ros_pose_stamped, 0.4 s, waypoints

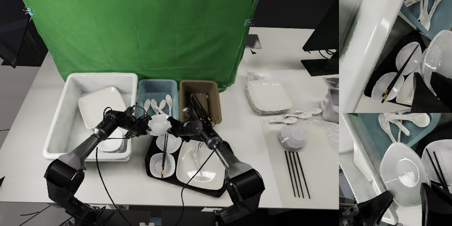R 352 -52 176, 33 54 -77, -44 -64 -63, 4. L 348 59 177, 26 -44 -86, 46 -73 51, 22. Camera -115 -37 1039, 55 -1 -84, 3 -100 3
right_pose: {position: {x: 0.3517, y: -0.0519, z: 0.1759}, orientation: {x: -0.901, y: 0.273, z: -0.086, w: 0.326}}
right_gripper: {position: 0.0036}
left_pose: {position: {x: 0.3477, y: 0.0593, z: 0.1769}, orientation: {x: 0.927, y: 0.267, z: 0.065, w: 0.256}}
left_gripper: {position: 0.0215}

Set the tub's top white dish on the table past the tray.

right_pose: {position: {x: 0.3558, y: -0.0586, z: 0.1753}, orientation: {x: -0.899, y: 0.280, z: -0.090, w: 0.326}}
right_gripper: {position: 0.0000}
left_pose: {position: {x: 0.3466, y: 0.1204, z: 0.2166}, orientation: {x: 0.907, y: 0.308, z: 0.077, w: 0.278}}
left_gripper: {position: 0.0222}
